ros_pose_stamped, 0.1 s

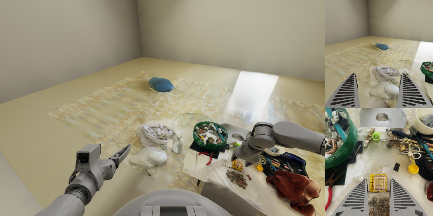R 497 -405 44, 27 -14 -95, -48 -88 0, 62. L 408 242 290, 93 -2 -36, -2 -100 0, 119. Base. Camera 38 26 737, 83 2 -56, 1 -100 -2
right_pose: {position: {x: 0.4970, y: -0.4051, z: 0.0442}, orientation: {x: 0.957, y: -0.242, z: 0.152, w: 0.037}}
right_gripper: {position: 0.0622}
left_pose: {position: {x: 0.4077, y: 0.2418, z: 0.2897}, orientation: {x: 0.824, y: -0.005, z: 0.567, w: 0.006}}
left_gripper: {position: 0.1189}
base: {forward: 0.0000, left: 0.0000, turn_left: 0.000}

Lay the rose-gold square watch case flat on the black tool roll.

right_pose: {position: {x: 0.4963, y: -0.4057, z: 0.0450}, orientation: {x: 0.957, y: -0.247, z: 0.151, w: 0.037}}
right_gripper: {position: 0.0568}
left_pose: {position: {x: 0.4077, y: 0.2418, z: 0.2897}, orientation: {x: 0.824, y: -0.005, z: 0.566, w: 0.006}}
